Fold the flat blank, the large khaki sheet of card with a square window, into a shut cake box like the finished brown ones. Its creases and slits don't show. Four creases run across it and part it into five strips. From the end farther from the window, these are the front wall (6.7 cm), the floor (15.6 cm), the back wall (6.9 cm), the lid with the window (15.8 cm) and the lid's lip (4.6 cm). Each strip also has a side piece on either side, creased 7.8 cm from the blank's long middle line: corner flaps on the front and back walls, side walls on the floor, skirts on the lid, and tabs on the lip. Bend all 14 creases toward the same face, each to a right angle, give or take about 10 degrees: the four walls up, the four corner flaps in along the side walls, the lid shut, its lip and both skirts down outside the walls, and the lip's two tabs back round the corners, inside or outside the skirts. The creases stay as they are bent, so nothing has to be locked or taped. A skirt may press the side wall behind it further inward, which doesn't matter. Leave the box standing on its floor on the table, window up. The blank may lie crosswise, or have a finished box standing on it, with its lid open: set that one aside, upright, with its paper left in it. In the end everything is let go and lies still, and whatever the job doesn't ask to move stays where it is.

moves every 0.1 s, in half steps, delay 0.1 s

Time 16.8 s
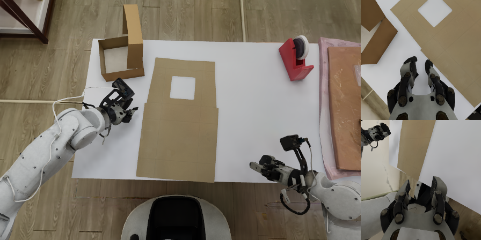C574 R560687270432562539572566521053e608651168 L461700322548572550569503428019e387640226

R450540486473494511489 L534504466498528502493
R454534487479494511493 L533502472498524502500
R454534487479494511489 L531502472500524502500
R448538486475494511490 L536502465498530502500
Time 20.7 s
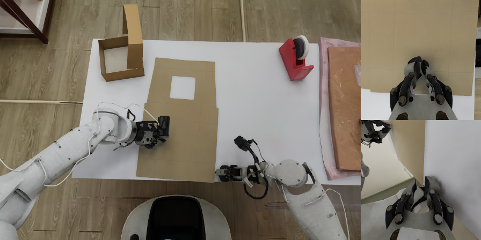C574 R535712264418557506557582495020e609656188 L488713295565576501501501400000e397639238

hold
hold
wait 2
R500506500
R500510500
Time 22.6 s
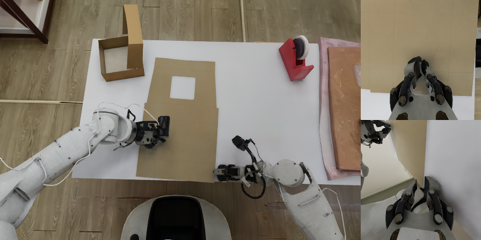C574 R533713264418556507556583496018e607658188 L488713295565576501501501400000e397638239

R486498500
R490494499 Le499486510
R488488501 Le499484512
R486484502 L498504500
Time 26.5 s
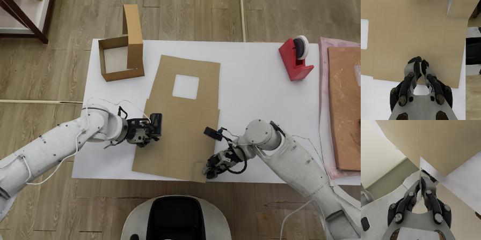C574 R521706262430561462569571487002e608646225 L480706295566575500500500400000e390628240

R483502480498512500498 L459486513
R472502483498522500498 L447482513500500496500
R467502476498524500498 L426482519
R482502482498512500498 L454488516
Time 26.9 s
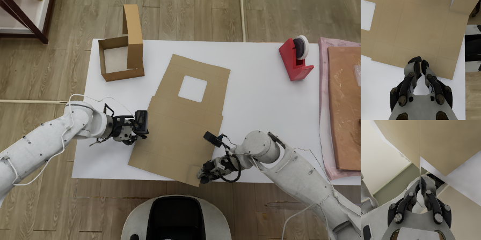C574 R516706258426561472567571478002e611646220 L469704296567575500500500400000e386625237

R480502486498512498498 L457488513502498498500
R471502491500522498498 L447484513501500494500
R464500482500524500498 L426484517e483472492
R482502484498512500498 L455490512e490472501
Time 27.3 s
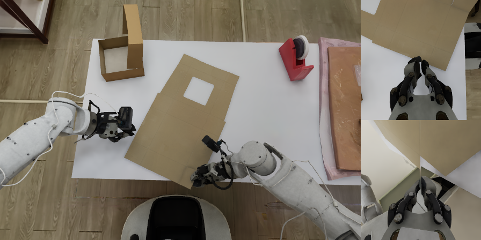C574 R510706257423562482564571470002e612647215 L458702298568573500500500400000e383623234

R481500490498512500498 L455490512
R471502497500522500498 L443486513500502498500
R463500490498524500498 L426484517500500496500
R476500489498512500498 L455490514
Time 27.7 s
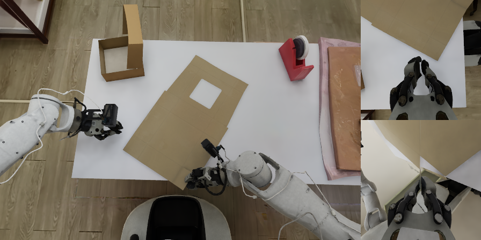C574 R505706256422562493559571461002e612650211 L447700300569572499500499400000e381618234

R477500493498512500498 L453490512
R470502502500520500498 L443486511
R461500497498524502498 L426484517502498500500
R477500495498514500498 L453490514
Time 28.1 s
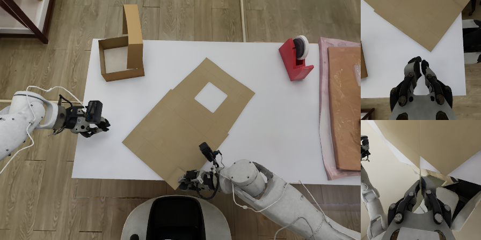C574 R498706256421561505552571453002e609654206 L434698302570571500500499400000e380613235

R470500500498518500498 L483496508
R457500513500530500498 L502496504e508482513
R447498511498536502498 L504496503e508478515
R449500514498536502498 L500496502
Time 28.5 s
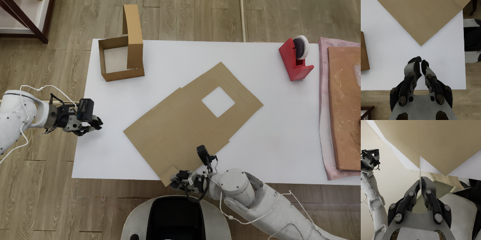C574 R491706259424562521542571443002e603661200 L432698303570571500501500400000e381610236

R450500520498536502498 L502496502
R453500526498536502498 L504496503
R455500530498534502498e431538480 L502498502e510480515
R460502535498536500498e430532486 L502498502e510476517
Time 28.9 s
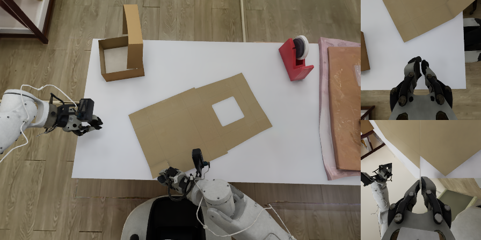C574 R483706265431561538527571435002e591669194 L432697303570571500501500400000e381609237

R462502539498536500498
R462500539498534502498
R479502513498520502517
R492502483498504500517 Le512480515
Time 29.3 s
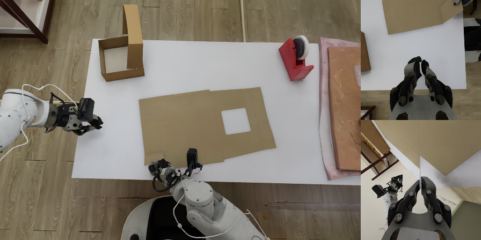C574 R477706273442561554510571430004e578674192 L432697303570571500500500400000e382606239

R503516471483498496514 Le512478517
R503526471469498496500
R502526480465502496500
R504526481467502496500
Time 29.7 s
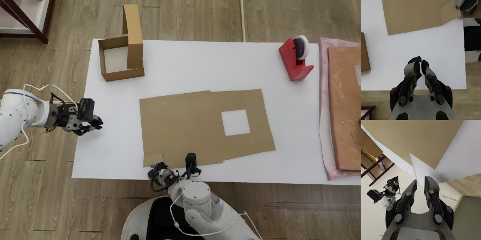C574 R477709268443570544512560421019e574675190 L432697303570571500500500400000e383604240

R501516490480502498500e497502523 Le512482515
R503508490492500499500e524496527 Le514480516
R506504485 L496500500
R502502482
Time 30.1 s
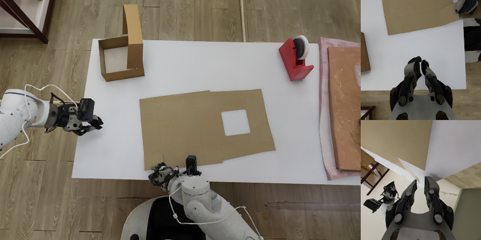C574 R477712265445575536511549414019e572676192 L432697303570571500500500400000e384602242

R500502482e524494513
R502504484e528494519
R504502485 Le514484514
R502502486 Le516482516
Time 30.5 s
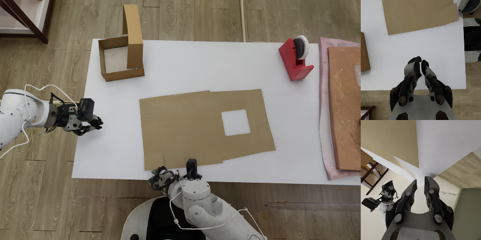C574 R478712262445575536512549414019e576675193 L432697303571571501501500400000e385601242

R500502486498500498500 L496502499
R501504492e514496514
R497500494e514496518
hold
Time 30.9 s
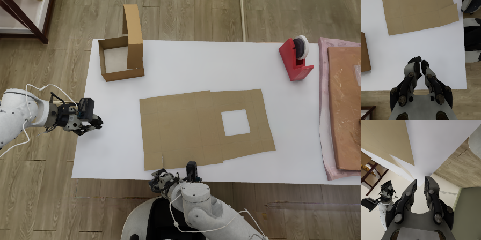C574 R478712261445576535511548413019e578675194 L432697303570571500500500400000e386600244

hold
hold
hold
hold
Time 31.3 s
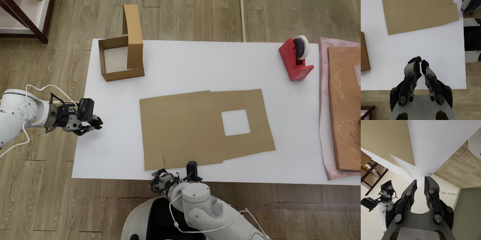C574 R478712261445576535512548413019e578674195 L432697303570571500501500400000e386599244

hold
R513484504502496502500 L529502490500500502500
R525466507504492501500 L556506483500500504500
R534458512506492499500 L571506473499502504500
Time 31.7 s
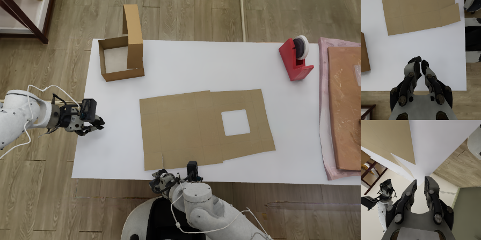C574 R479710260444576534514549414019e581673195 L435698302569572501501500400000e386599244

R548474516510488501500e570470532 L572506475499502506500
R565490520512484501500e597452538 L573506473501502506500
R580502525512482497500 L573504473501502506500
R575498521512482499500 L573506473499502506500
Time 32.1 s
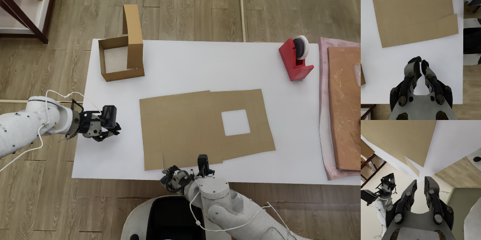C574 R489706263440573532521554419019e594667200 L449700298566576501502500400000e388596245

R580500525514484498500 L573506475499502506500
R577500523512484499500 L571506473
R577500523512482499500e568428514 L571506473501502506500e514510512
R578500525512482499500e562428513 L571508473499502506500e516512514
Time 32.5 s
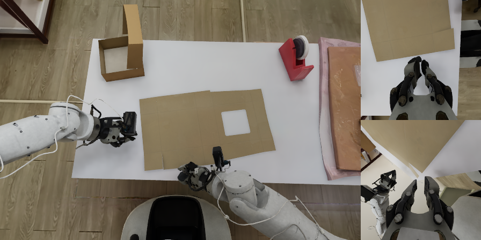C574 R503705266434569530531561427019e609655202 L463701293562579501502500400000e391595248

R579504523512482499500 L575506471499502504500
R577504521512484499500 L573510471499502506500
R579504521512484497500 L573510469499504506500
R575502521512482499500 L571510469499504506500e529520521
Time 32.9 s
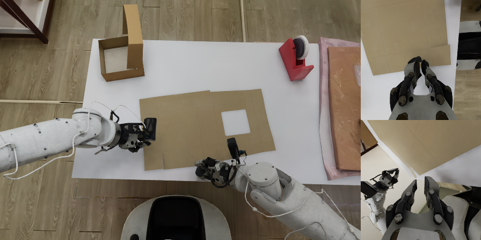C574 R519705270430566526541568439019e620641203 L478703288558582501501500400000e397597252

R575504521512482499500 L571508471499502506500e528524519
R577504521512484499500 L575508471499500504500
R577504521510484499500 L573508471499502504500
R577504521510482497500 L551528476
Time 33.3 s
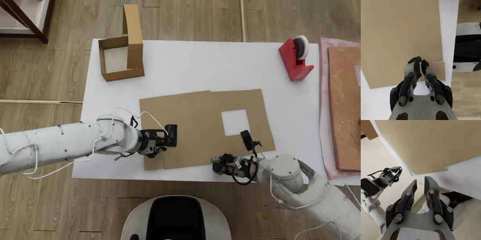C574 R532704273426564522547572449019e624634203 L491705285554584501501500400000e403600256

R577502521512482499500 L532546484500502502500
R575502521512484501500 L521556489
R577504521510484499500 L513534490e512534503
R575502521510484499500 L503512494e500520498
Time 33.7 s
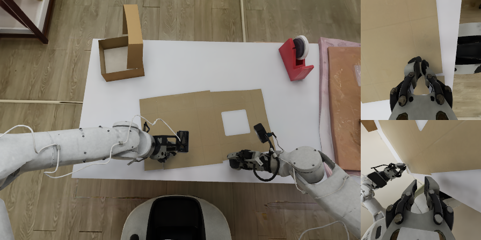C574 R546705277423562517553576462019e625630203 L497712282553585501500501400000e409605259

R573500523512484499500
R575500523512484499500e493516507
R574498525512484501500e489522509
R571500523510484501500
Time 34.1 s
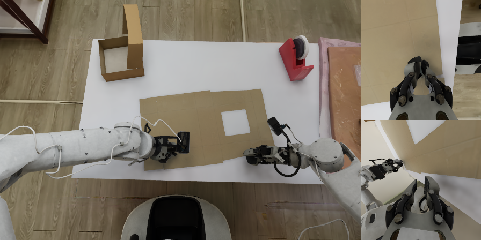C574 R563704280421560511557579478019e624631205 L498713282553585501500501400000e409607259

R571502522510484501500
R572498525512484501500
R574500525512484501500
R572498525512484501500
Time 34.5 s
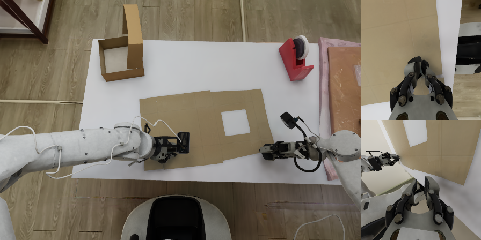C574 R577705283420559504559580492019e622635211 L498713281553585500500500400000e409607259

R566498526512486501500
R557496523510488501500
R543496519506490501500
R532512512504494498500
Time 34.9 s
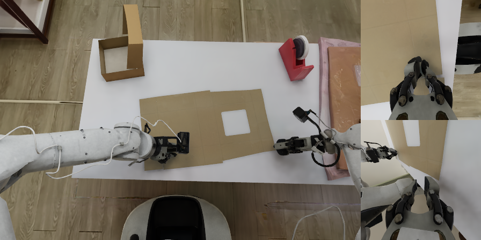C574 R587704287418558501558582503019e619636218 L498713281553585500500500400000e409607259

R525524505
R512524503500498500500
R508520503e484488536
R510518501500496496500
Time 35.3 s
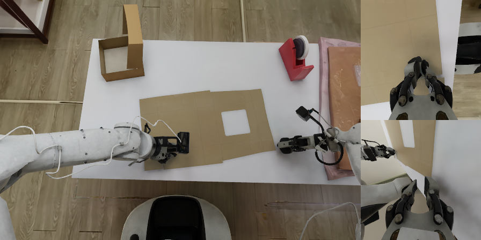C574 R591708288418558500557582506019e617632226 L498713281553585500500500400000e409607259

R508514501
R504512501
R504512501
R506512499500498500500
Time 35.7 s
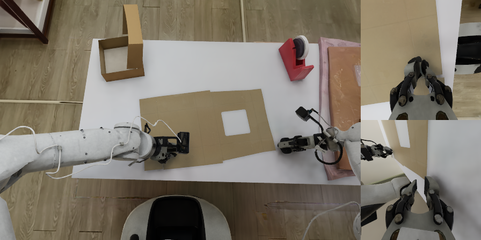C574 R593711288419559499558581507019e614631231 L498713281553585500500500400000e409607259

R504510500
R504506500e490492519
Re494494513
R502504498
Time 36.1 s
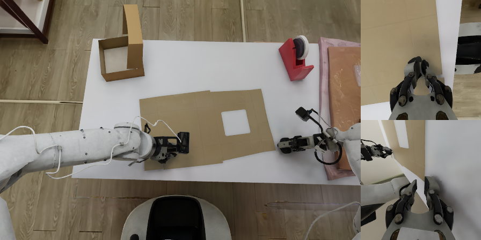C574 R593711288419559499558581507019e613630234 L498713281553585500500500400000e409607259

hold
hold
hold
hold
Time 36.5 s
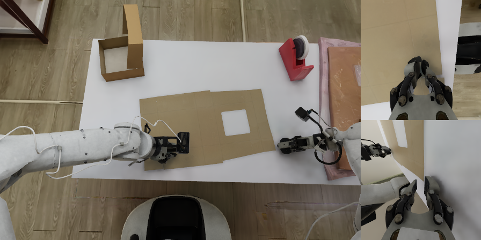C574 R593712288419559499559581507019e612629234 L498713281553585500500500400000e409607259

hold
L500506500
L500512500
L500510502
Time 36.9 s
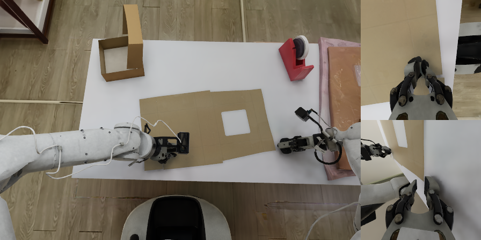C574 R593712288419559499559581507019e612629234 L498714281553585500500500400000e409607259

L500510500
L500512500
L500500500
L500500500
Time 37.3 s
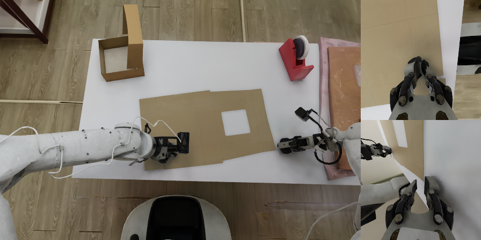C574 R593712288419559499559581507019e612629234 L498714282554584501500501400000e409608259

L500498500
hold
hold
R500506500
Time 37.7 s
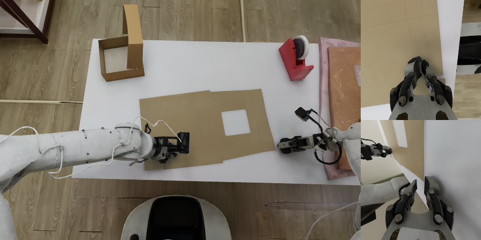C574 R593712288419559499559581507019e612629235 L498714282553585500500500400000e410608259

R500510500
R500510498
R501512496
R502512498
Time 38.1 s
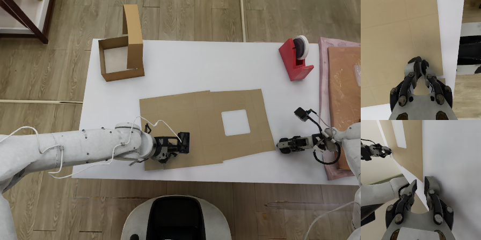C574 R593713288419559499558581507019e611630235 L498714282553585500500500400000e410608259

R502510498
R500500500500500500500
R500500500
hold
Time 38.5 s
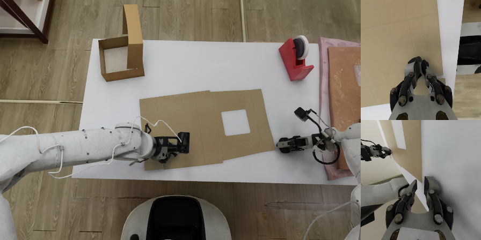C574 R593713289419558500558581508018e610630236 L498714282553585500500500400000e410608259

hold
hold
R490502497 L500504500
R479502496 L500506500
R479502493 L498504500
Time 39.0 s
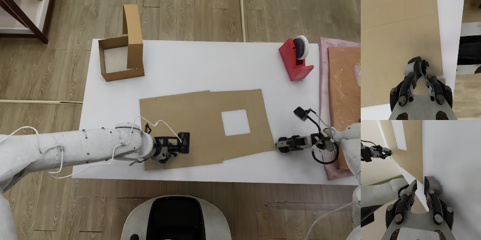C574 R592713290419558501558581508018e611629236 L498714282553585500500500400000e410608259

R483502492 L498504500
R489498493 L498504500
R491494493 L498504500
R489488495 L498504500
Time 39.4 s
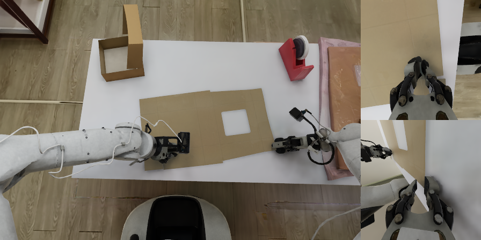C574 R589713289419558500558581508018e613626235 L498714282553585500500500400000e410608259

R488482497 L498504500
R488484530499498492500 L498504500
R488490554500496486500e481502525
R486490554503496488500e477506525
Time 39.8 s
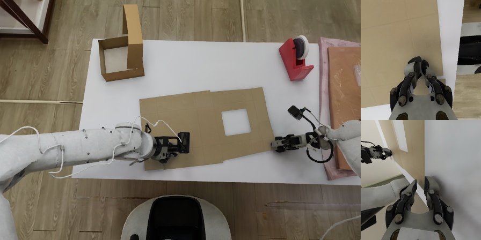C574 R586711293423563498563577508019e613623236 L498714282553585500500500400000e410608259

R491492543501498492500
R494496537499498490500
R492494537499498492500
R495494529499498492500
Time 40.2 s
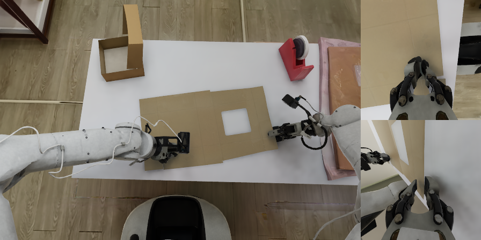C574 R585710299426568497567574509019e609624241 L498714282553585500500500400000e410608259

R495496525
R496498519501500496500
R497500510
R496502502
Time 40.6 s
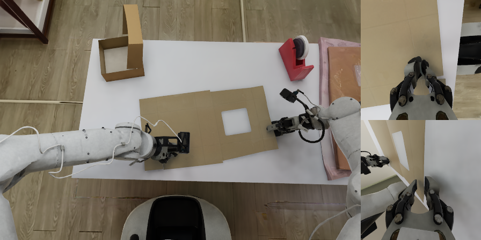C574 R585710304429570497570571509019e606625244 L498714282553585500500500400000e410608259

R492506499
R490510499
R492508499
R496506499498500500481
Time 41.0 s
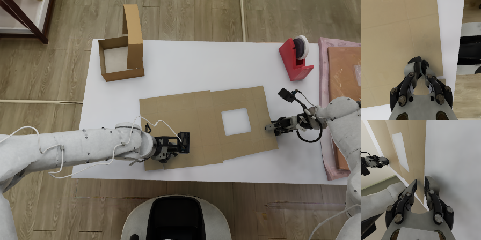C574 R583711304429570497570571509019e605625244 L498714282553585500500500400000e410608259

R500502498498500500481
R500502498500500500490
L498504498
L498504498
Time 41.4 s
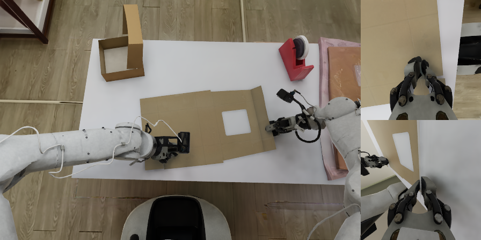C574 R583711304429570496570571509003e605625244 L498714282554584500500500400000e410608259

L498504498
R498500500 L498504498
R498502500 L498504498
L498504498
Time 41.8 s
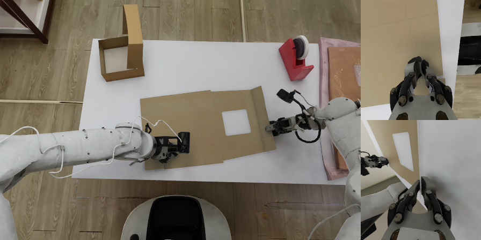C574 R583711304429570496570571509003e605625244 L498714282554584500500500400000e410608259

L498504498
L498504498
L498504498
L498504498
L498504498
L498504498
L498504498
R498498500 L498494498
R498494500 L498486498
R492494471500496500498 L496486499
R487496443500490500498 L498490502
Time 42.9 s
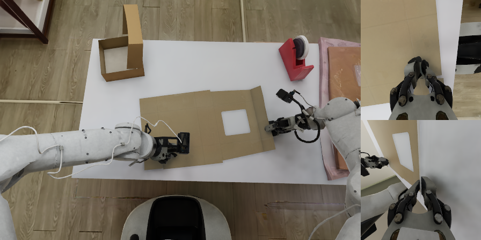C574 R582711303429570497570571509002e606624243 L498714281553585500500500400000e409607259

R483496426498488500498 L500496502
R479494428500488500498
R481494428500488502498
R481496430500490502498
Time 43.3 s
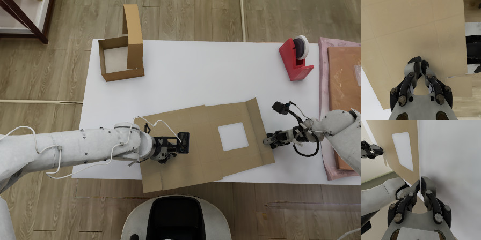C574 R579711290430571491569570515002e615617235 L498713281553585500500500400000e409607259

R489498457 L500506502
R494496485 L500516502
R491468507501496494498 L500514500
R486442514502492486498 L500508496
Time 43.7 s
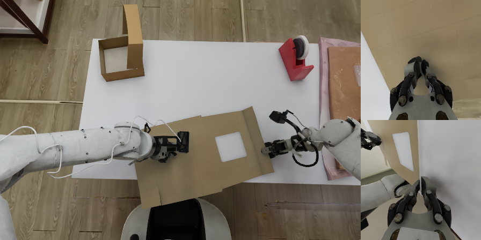C574 R577710283431571488569570517002e619615230 L498714282553585501500501400000e409607259

R478424519506490485498e517472476 L500504496
R481446512505494491498e512488480 L500504496
R476448517507492493498 L500504496
R476442521507490489498 L500504496
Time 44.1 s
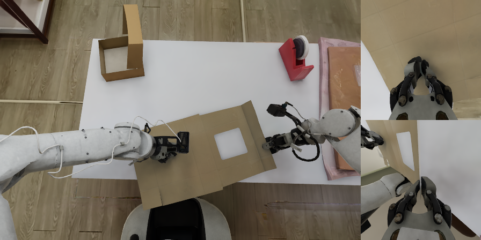C574 R574699285440579487576562521003e622609227 L498714282553585501500501400000e409608259

R471426526506488487498 L500504496
R478448519505490491498 L500504496
R472452520507488491498 L500504496
R468448522506488487498 L500504496
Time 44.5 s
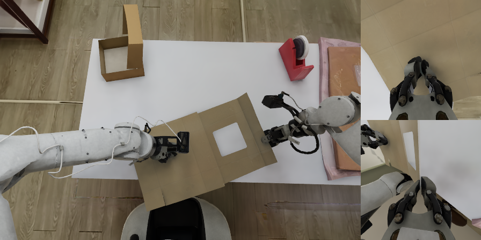C574 R570689289447584486579554528002e621605229 L498714282554584501500501400000e410608259

R459434527508484487498 L498504496
R472454518507488491498 L498504496
R468456516507488491498 L498504496
R460452519506484487498 L498504496
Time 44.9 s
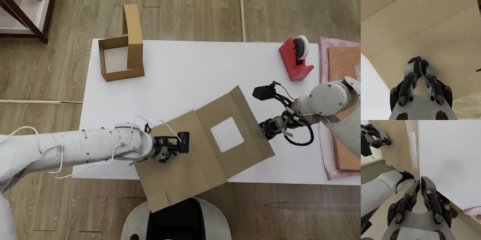C574 R564679293456588485581547536002e618601233 L498714282554584501500501400000e410608259

R449442524508480487498 L498504498
R466460516507486491498 L498504498
R463464513507486491498 L498504496
R453460514509480489498 L498502496
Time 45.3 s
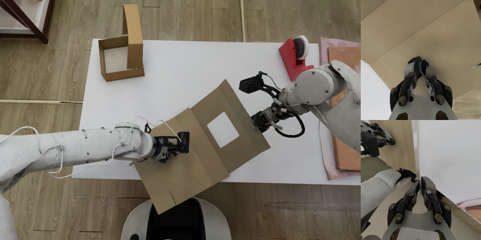C574 R556671296464592485580539546002e613595239 L498714282554584501500501400000e410608259

R441452515510476487498 L498502496
R439454513512474486498e452450534 L496504499
R437458512512472486498e448446533 L498504498
R451466508511478489498 L498504498
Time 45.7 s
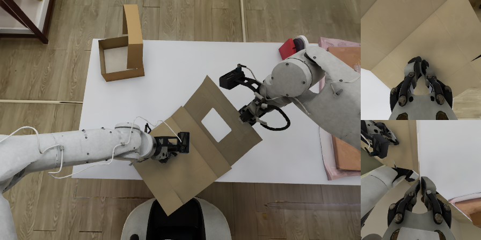C574 R546664299474596486574529560002e606590245 L498714282554584501500501400000e410608259

R448472504511474489498 L498504498
R440472503513468488498 L498502498
R456478501509478493498 L496502499
R462484499509478493498e461460509 L496504499
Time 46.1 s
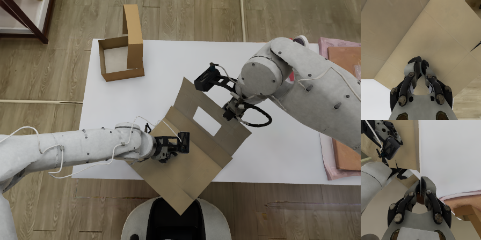C574 R535658300484598489564519575002e597583250 L498714282554584501500501400000e410608259

R454484500511468493498e449454510 L498502498
R445482499513460490498 L498502498
R454488500513462492498 L498502498
R458492501511462495498 L498502498
